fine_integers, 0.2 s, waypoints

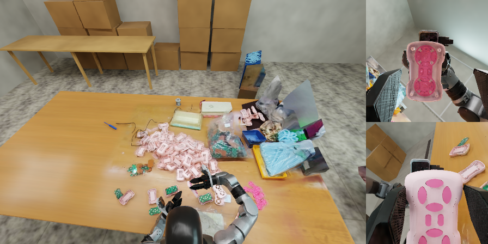R 277 -41 202, -8 99 -13, 78 -2 -62, 51. L 235 22 175, 52 -62 59, -75 0 66, 65. Camera -63 -5 1036, 69 -2 -72, -6 -100 -3
27671,-4111,20212,-15351,-8119,-6074,5085,23471,2183,17532,10107,413,12069,6472

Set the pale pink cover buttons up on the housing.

27709,-5003,18831,-15753,-9155,-6042,1034,22967,3948,17758,10087,500,12089,6612
